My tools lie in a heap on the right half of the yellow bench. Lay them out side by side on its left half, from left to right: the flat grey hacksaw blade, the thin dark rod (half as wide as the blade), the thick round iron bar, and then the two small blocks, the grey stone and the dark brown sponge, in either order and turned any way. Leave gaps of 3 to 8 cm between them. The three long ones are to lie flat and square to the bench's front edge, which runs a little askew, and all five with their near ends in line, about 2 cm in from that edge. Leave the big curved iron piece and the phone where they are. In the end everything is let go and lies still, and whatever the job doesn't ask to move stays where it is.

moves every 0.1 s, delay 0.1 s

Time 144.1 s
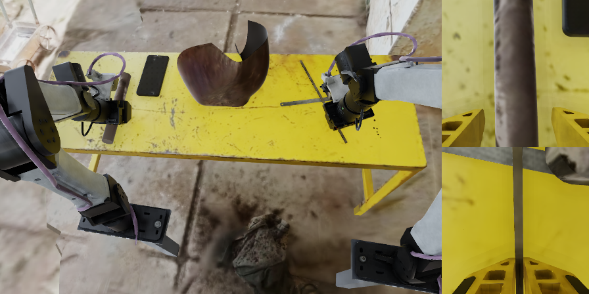C564 R557683350494597522596499529006 L409682366505587550599500490052

R501473491498495500495 L502464500501502501500
R501462487498491500495 L505450502502503501500
R502461475500485500496 L519456497502510501500
R502462467502480501495 L533470490499516500500
R502470467502481502496 L536487485497517499500
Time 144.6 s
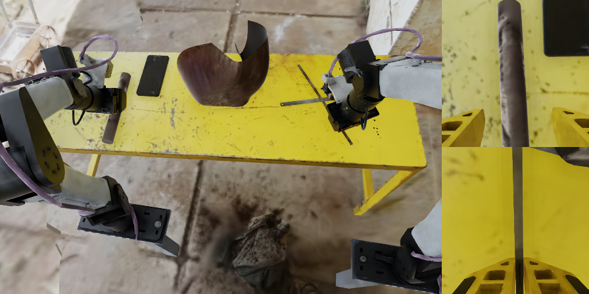C564 R558677345494598519592499538006 L413666367507584553598502483052

R501480461501479502496 L538493484496518499495
R500485460500477502496 L539492485498520499495
R500487465501480502495 L534492489500518500500
R495484473502478502495 L536491488501519500500
R489484479502477502495 L537492487501520500500
